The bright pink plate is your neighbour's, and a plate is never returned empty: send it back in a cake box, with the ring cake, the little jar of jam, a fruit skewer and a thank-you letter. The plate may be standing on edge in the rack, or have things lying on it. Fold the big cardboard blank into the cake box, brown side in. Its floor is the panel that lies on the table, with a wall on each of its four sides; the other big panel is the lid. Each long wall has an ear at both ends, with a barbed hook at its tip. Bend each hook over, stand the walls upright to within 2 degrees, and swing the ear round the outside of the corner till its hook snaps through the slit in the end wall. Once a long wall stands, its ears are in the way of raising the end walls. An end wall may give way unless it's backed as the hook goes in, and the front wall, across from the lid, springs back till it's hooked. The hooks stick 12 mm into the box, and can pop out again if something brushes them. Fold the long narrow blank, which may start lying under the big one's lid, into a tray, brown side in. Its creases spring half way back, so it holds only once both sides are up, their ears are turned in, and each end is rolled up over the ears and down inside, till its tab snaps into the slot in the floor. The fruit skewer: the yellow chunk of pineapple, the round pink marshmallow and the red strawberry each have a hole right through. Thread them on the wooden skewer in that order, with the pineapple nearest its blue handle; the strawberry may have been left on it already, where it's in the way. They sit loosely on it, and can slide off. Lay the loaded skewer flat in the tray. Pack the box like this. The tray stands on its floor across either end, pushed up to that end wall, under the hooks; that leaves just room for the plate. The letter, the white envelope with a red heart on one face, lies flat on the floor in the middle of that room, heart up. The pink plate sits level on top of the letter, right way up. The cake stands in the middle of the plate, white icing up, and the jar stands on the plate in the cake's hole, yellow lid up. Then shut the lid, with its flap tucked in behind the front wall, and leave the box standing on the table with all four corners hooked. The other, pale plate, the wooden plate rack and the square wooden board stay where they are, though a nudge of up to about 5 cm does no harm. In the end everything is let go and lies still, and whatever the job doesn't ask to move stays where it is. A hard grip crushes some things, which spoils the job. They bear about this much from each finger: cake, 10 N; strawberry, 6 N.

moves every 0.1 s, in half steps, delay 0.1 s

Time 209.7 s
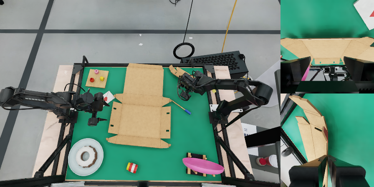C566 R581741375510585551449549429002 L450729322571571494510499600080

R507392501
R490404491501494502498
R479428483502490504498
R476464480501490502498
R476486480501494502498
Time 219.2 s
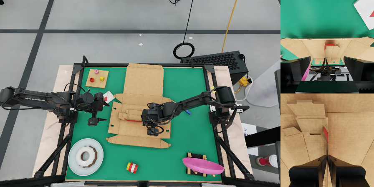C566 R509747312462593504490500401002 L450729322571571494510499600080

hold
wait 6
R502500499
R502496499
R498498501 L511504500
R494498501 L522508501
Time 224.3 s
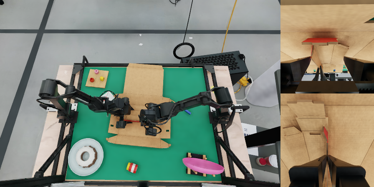C566 R506747312463593503491500400002 L485748322570571494510499600080

L498504501
hold
hold
hold
hold
L499506498
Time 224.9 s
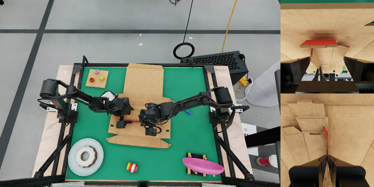C566 R506747312463593503491500400002 L485748323570571494510499600080

L500508500
L500508500
L499508498
L499510498
L501508497
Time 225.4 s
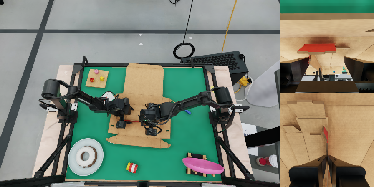C566 R506747312463593503491500400002 L485751323570571494509499600080

L500508500
L500500500
L500500500
hold
hold
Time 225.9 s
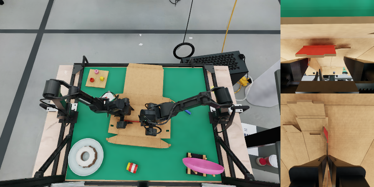C566 R506747312463593503491500400002 L485751323570571494509499600080

hold
L498502496500500500493
L496502495501500502493
L496502495501500502487
L498502496498502501490
R503502501 L499502498498502501493
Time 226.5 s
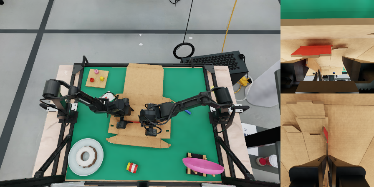C566 R506747311463593502492499400002 L485751323570571495509498600072

R503502501 L499502498500500500494
L500500496500500500494
L499496494498502501489
L498492496
L498488495
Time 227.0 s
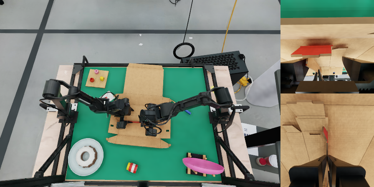C566 R505747311462593502492499400002 L485751323570572495509498600072

L500484491
L502484490
R502502505 L501482488
R502504505 L503484488
R502504505 L502488486499500498478
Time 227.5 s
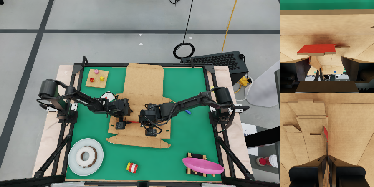C566 R506747312463593503491499400002 L484748319569572492511500599062

L503494497501498497484
L503500501501498497491
L502504504
L501508502
L501508502
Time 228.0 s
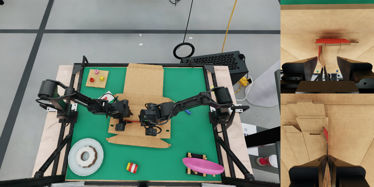C566 R506747312463593503491500400002 L484748318570571493510500599047

L502506504
L503502503
L502504504
L501506502
L501508502
